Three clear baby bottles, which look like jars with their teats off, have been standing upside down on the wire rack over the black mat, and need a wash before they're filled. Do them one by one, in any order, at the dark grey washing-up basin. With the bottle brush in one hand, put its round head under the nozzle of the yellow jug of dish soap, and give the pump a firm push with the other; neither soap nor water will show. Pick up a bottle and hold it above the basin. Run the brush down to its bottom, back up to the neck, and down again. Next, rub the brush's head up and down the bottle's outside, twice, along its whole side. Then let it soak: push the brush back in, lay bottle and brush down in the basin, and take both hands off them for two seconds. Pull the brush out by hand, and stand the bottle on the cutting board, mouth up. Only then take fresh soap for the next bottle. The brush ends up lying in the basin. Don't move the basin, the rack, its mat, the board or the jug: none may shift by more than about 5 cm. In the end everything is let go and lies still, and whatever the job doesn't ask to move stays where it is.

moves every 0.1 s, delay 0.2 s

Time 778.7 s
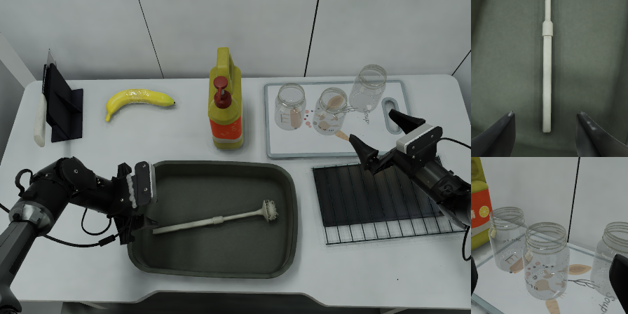C562 R552673360452520586587495549098 L442688323544589510519501402045

hold
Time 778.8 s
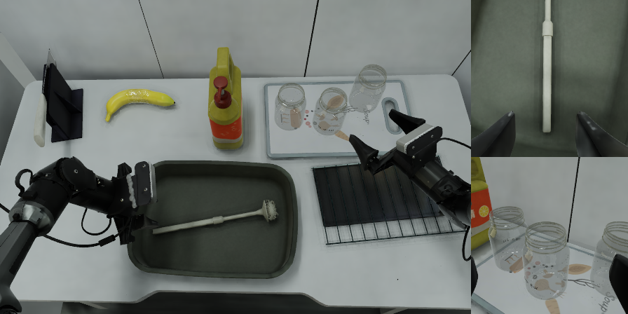C562 R552673360453520586587495549098 L442688323544589510519501402045

done
